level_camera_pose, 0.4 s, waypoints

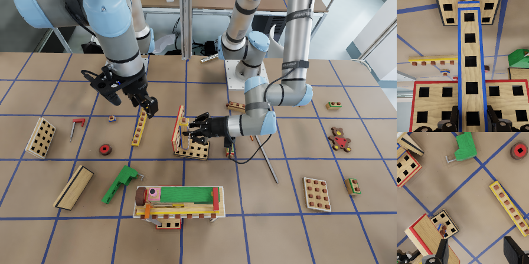R -157 496 364, 0 100 0, -77 0 64, 66. L -18 632 372, -89 43 15, -16 1 -99, 32. Camera 809, 4 87 50, 100 -4 0
R461624341500600500423500564066 L496658343411543515484501401032

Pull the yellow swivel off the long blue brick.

R491625343500600500402500519066 L496658343411543515484501401000
